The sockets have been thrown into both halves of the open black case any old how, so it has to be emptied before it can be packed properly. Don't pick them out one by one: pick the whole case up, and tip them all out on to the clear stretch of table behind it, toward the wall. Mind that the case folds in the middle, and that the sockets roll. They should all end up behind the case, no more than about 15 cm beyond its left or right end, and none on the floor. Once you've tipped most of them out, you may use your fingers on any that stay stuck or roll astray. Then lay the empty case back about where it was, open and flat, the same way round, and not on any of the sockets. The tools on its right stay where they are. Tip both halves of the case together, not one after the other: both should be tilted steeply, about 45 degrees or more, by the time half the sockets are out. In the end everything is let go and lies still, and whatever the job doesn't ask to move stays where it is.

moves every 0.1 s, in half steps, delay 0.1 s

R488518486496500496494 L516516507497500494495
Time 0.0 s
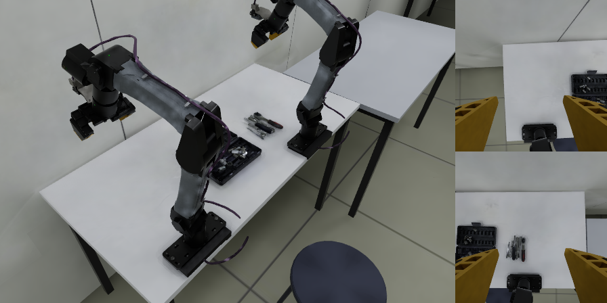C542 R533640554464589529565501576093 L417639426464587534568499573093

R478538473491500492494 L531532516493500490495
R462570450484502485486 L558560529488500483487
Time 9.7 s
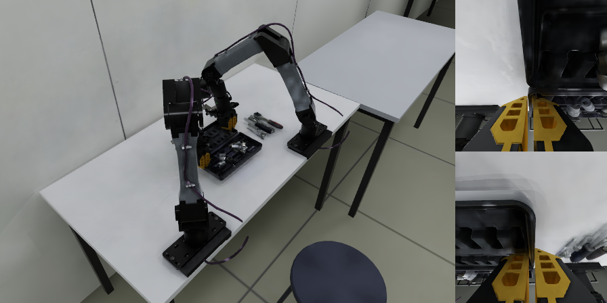C542 R503708506527593476568499573004 L480707455526594476568500573004

L504496496
L503498497
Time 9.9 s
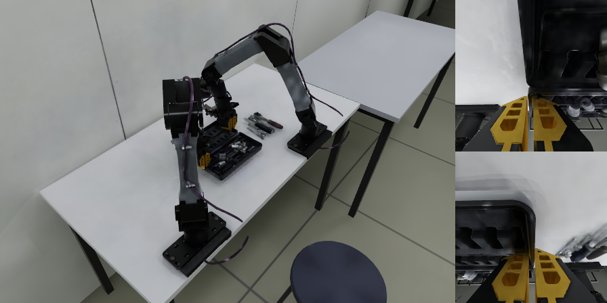C542 R503708506527593476568499573004 L480706454526593476568500573004

hold
L503500497
R480500517 L486500512
R464500532 L471498527
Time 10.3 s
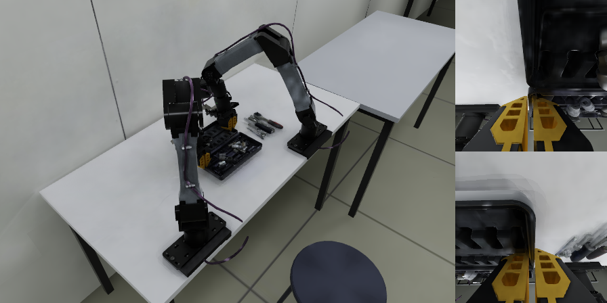C542 R503708506527593476568499573004 L480706454526594476568500573004

R433502558501498501497 L444500552
R415516574 L426512571497498500497
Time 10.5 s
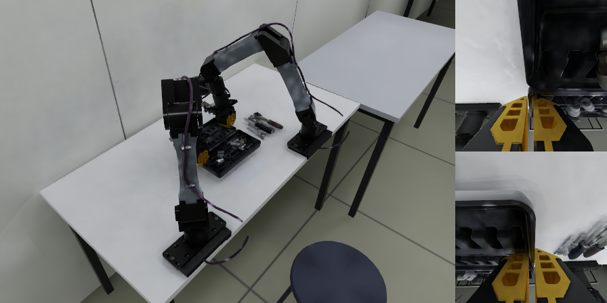C542 R502705507526594477568499573004 L478704455526594476568500573004

R404532582497496497497 L416526581
R407536582496496496497 L418530579496500499497
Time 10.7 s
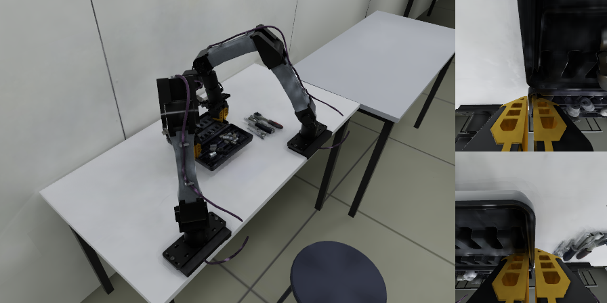C542 R494703513524595479568499574004 L472702461525594478567500574004

R415520574500498500497 L423518571500500503497
R423506568506498506497 L429508565506500508497
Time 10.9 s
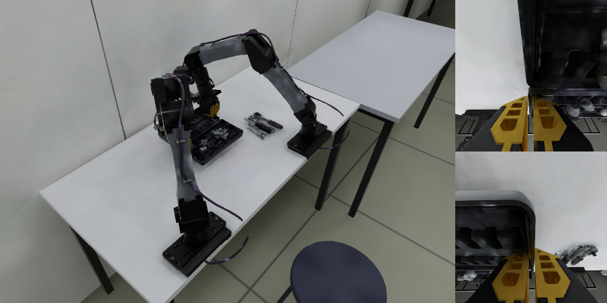C542 R483703523522595481566500575004 L461702471523595480566500575004

R434488559513500513497 L436498558512502517497
R439478558519502518497 L439496558517502522497
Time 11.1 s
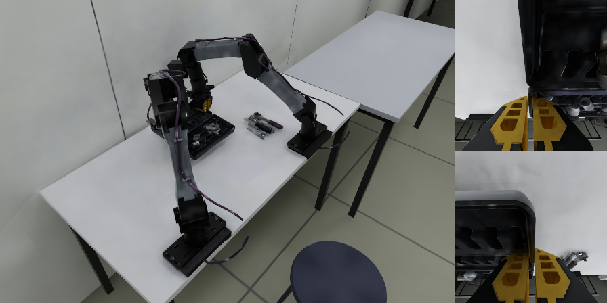C542 R476700529518597484566500575004 L454700476519597484566499575004

R444476555523502522497 L443498556519502527497
R446478553524502524497 L442502558523502531497
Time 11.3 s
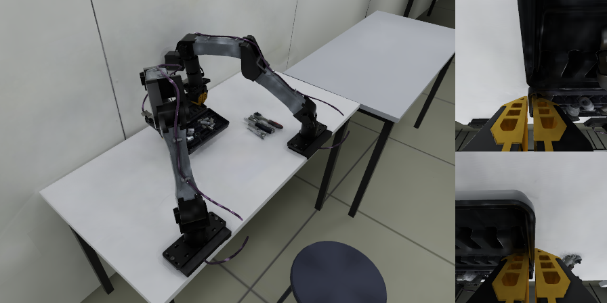C542 R471695533511599491566500575004 L450697481513599490565499576004

R453478546526502528497 L444502555526502536497
R451472542529502533497 L444498552530502543497
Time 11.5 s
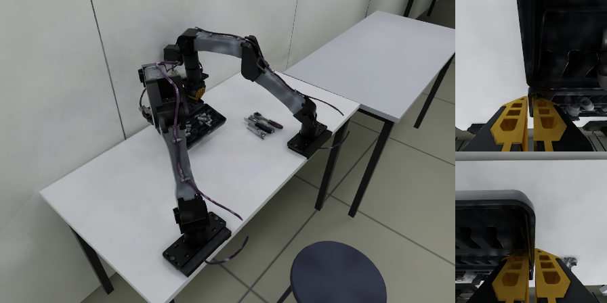C542 R469692535507600496566499576004 L448696483510599494565498576004

R453460538533502540497 L443488550536502549497
R450438543540502550497 L441474555542500554497
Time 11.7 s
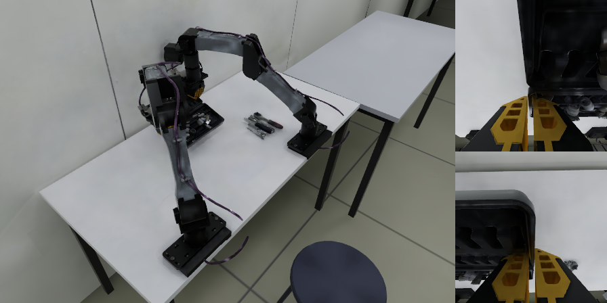C542 R468691537502600500566499575004 L445696485504600499566498575004

R446426548548500554497 L435466562546500556497
R440426550549498556497 L428468566549498559497
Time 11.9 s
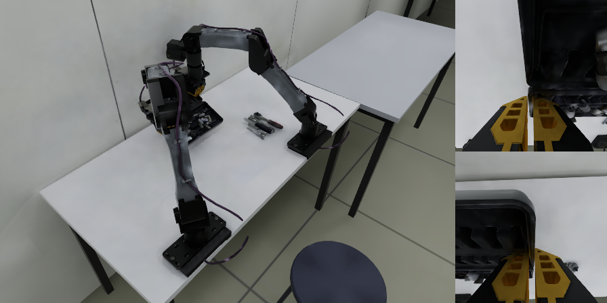C542 R468687537495600506567499574004 L444694487495600506567499574004

R434434553549498556497 L422474569549496559497
R432438553549496556497 L419476572549494559497
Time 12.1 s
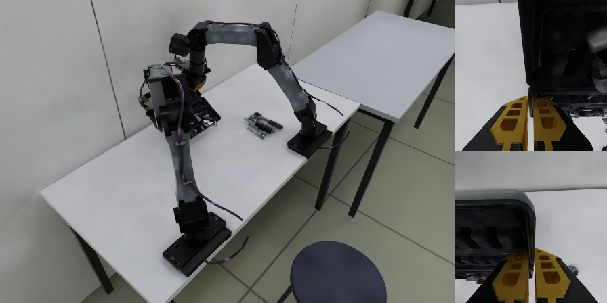C542 R467683538487598513568499573004 L442692488488598513568498573004

R433436555550496557496 L416472575549494559497
R432428556555496559496 L415468576552494561497
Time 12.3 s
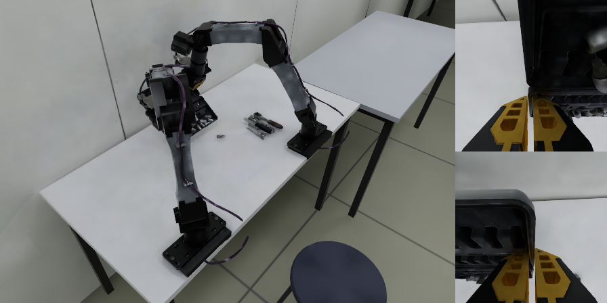C542 R465681540477595522568500573004 L439691491478595522568499573004

R430424555556496560496 L411462578553494563497
R427420555558496561496 L408458581555494564497
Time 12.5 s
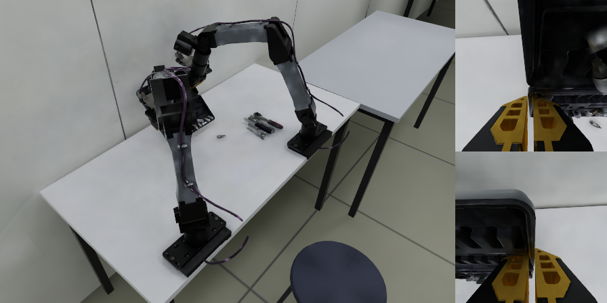C542 R464680542469591529569500573004 L437692493470591529569499572004

R427422555559494563496 L407456582556492566497
R427420555559494563496 L405452584559492566497
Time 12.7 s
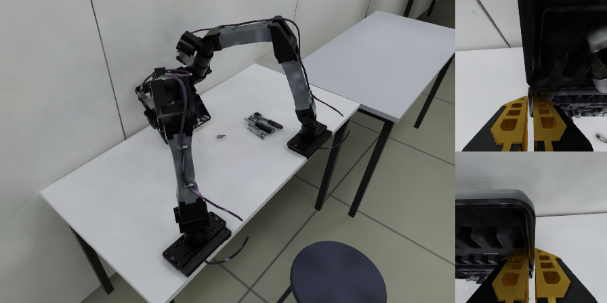C542 R462679543461585536569501572004 L433692496462585537569500572004

R429418551562494563496 L405450581559492566497
R429414551562494563496 L407444582560492564497
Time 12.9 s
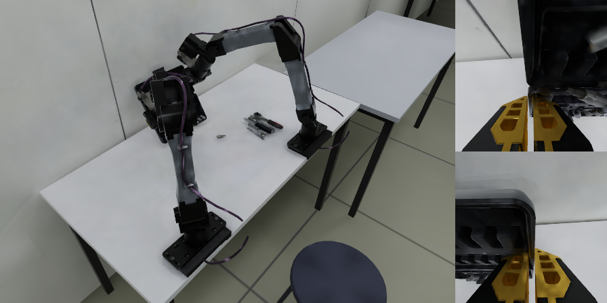C542 R460679545456580541569501572004 L431693499457580542570500572004

R433416549562494560497 L409442582560492564497
R439420546562496557496 L412446582559494560497
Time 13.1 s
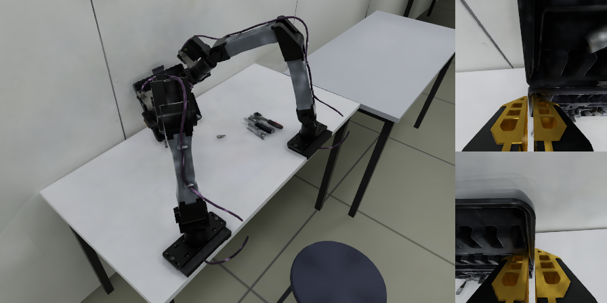C542 R458678547448571547569503573004 L427693501449572547569502572004

R454428536560496553496 L428452572557494556497
R466430523557496550496 L443452559556494554497
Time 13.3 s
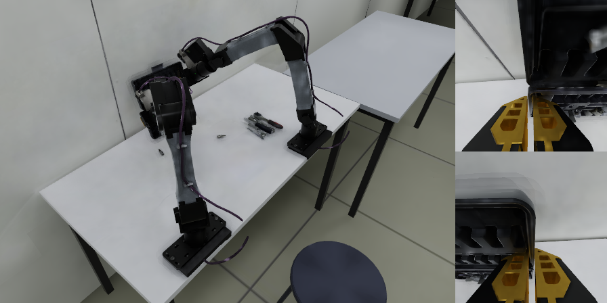C542 R455677550440559554568504573004 L422693506442561554569503572004

R482428507555496547496 L458448540556494554497
R494432494553496546497 L471446527555494553497
